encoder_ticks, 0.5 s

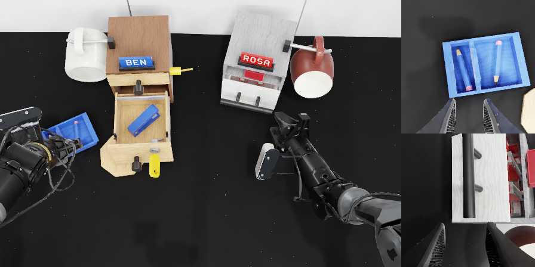R joints 14 102 -31 -3 -43 -73, 400 -186 64, 86 29 -41, 46 -15 87, 34. L joints -14 82 -50 23 37 -47, 335 282 93, 46 13 -88, 31 -95 3, 24. Camera 22 -14 884, 40 -1 -92, -2 -100 0
2210,3206,1696,2015,1557,1212,34,1893,2983,1484,2307,2469,1518,24

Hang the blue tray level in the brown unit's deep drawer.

2210,3206,1696,2014,1557,1214,34,1882,3075,1418,2344,2502,1413,23
